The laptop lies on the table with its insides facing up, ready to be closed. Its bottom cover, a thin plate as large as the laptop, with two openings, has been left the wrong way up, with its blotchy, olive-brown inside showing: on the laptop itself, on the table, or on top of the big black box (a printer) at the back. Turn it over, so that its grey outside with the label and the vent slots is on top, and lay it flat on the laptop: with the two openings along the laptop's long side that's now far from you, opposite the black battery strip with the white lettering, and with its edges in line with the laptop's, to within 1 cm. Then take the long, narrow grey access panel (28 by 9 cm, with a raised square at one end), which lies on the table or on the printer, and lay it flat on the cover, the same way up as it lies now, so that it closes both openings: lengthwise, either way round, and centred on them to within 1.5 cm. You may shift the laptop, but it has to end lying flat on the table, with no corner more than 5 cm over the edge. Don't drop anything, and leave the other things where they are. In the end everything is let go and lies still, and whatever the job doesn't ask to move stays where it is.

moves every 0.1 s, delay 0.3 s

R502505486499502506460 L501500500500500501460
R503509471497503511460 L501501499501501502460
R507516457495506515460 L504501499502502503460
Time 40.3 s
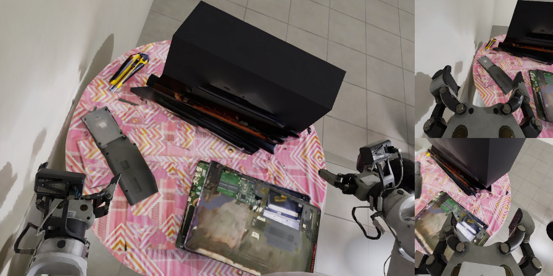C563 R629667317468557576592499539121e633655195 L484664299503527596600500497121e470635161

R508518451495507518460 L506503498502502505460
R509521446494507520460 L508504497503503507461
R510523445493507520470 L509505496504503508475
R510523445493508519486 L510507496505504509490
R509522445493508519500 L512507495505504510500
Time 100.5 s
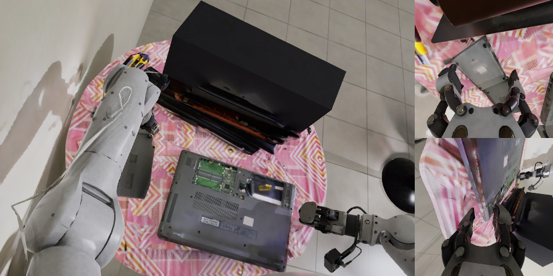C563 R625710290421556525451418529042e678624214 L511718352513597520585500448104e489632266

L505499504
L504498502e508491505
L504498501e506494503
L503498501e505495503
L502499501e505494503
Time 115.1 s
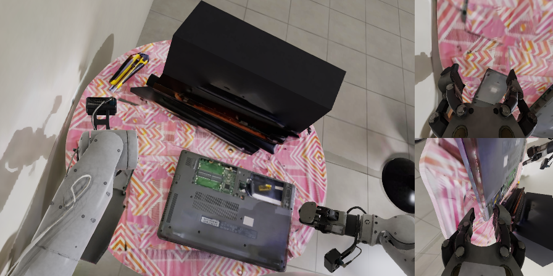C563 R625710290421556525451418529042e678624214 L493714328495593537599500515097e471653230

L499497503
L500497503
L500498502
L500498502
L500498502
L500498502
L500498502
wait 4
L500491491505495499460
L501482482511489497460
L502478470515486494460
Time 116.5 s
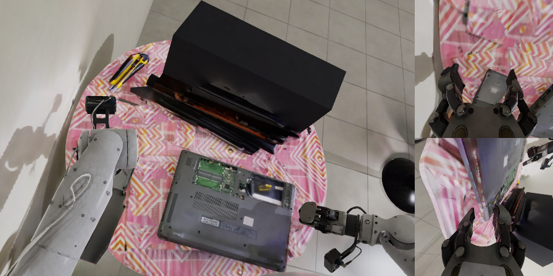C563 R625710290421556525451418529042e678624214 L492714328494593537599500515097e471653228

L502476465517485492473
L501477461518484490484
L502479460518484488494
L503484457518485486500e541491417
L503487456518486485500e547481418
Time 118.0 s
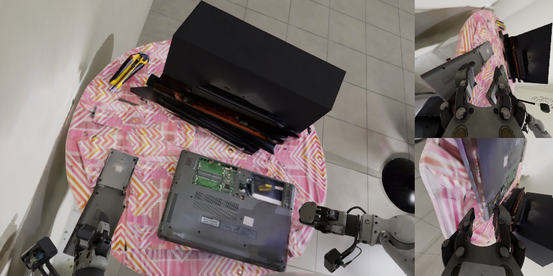C563 R625710290421556525451418529042e678624214 L492697276499541591547420537039e497631152

L493533461505490481500e507505503
L500539474507488482500
L507538490508488486500
L512536500507489489500
L509521504504494494500
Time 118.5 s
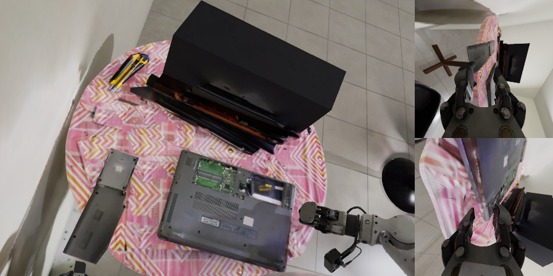C563 R625710290421556525451418529042e678624214 L486706254498530595513406530039e497623147

L505508502
hold
hold
hold
L500501507501500499500
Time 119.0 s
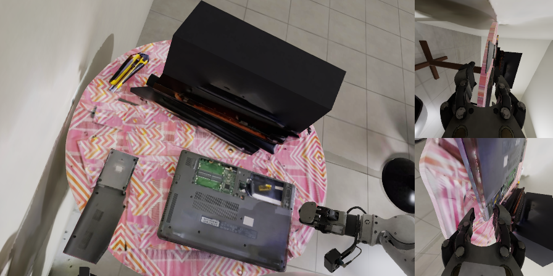C563 R625710290421556525451418529042e678624214 L489717253490523597498403523039e501634155

L500500516503500500500
L499499524504500500500
L499500526505499500500
L499500524505499500500
L500500522504500500500
L500500513
L500500505
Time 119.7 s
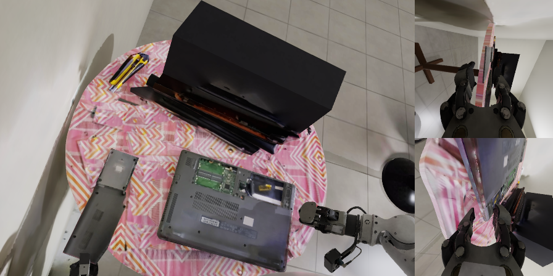C563 R625710290421556525451418529042e678624214 L488717262489517598498401517039e501638159

hold
hold
L500500499500500500462
L500498500500500500462
L500497500500500500475
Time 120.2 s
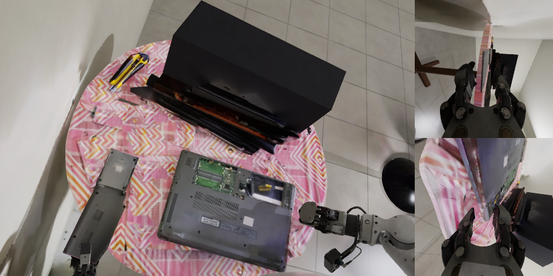C563 R625710290421556525451418529042e678624214 L487717266489514598499401514039e500641162

L500496499500500500495
L500490499
L501482500501500500500
L502474502504501500500
L503472503505502500498
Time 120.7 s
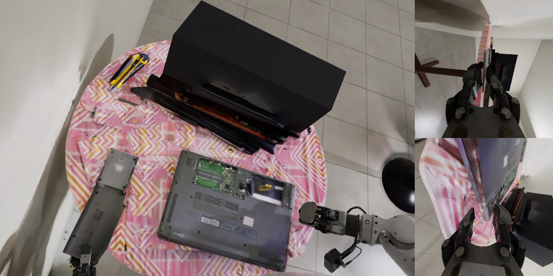C563 R625710290421556525451418529042e678624214 L487715266489514598499401514004e500640161

L504474504505503500498
L504476504505502500498
L503486502503501500498
L501494500
hold
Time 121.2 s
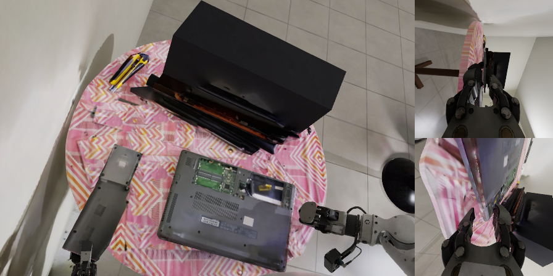C563 R625710290421556525451418529042e678624214 L488704268492508599499400508003e500637157

hold
hold
hold
hold
hold
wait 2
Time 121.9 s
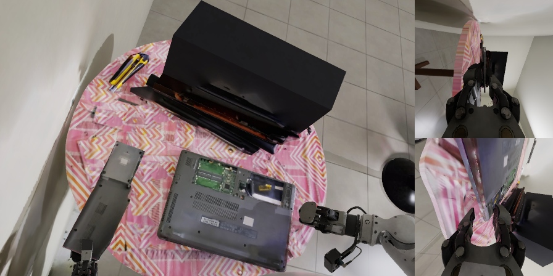C563 R625710290421556525451418529042e678624214 L489701268492506599499400506003e499636156

hold
L510494507500505500498
L519487513499510500498
L529482521498516500498
L535481525498519501498
L538482528499521501498
L539485530500523501498
L538490530500524501498
L538493531500524501498
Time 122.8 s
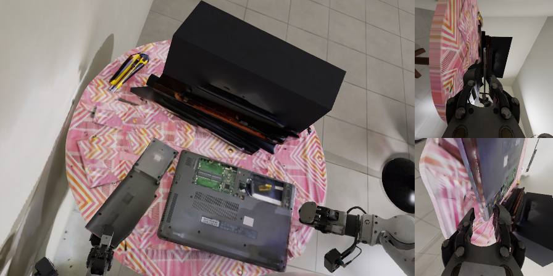C563 R625710290421556525451418529042e678624214 L501695277516510598501401510003e492636157

L538495531500523501498e481525538
L538497530500523501498e485526544
L537498530500523501498
L538499531501523502498
L539499531501523502498
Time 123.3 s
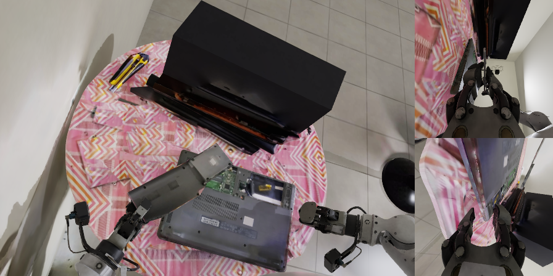C563 R625710290421556525451418529042e678624214 L521693291556513582507401511003e480646171

L540500530500523501498
L540500530500523501498
L541500530501523501498
L539499529501521501498
L536499528501519501498
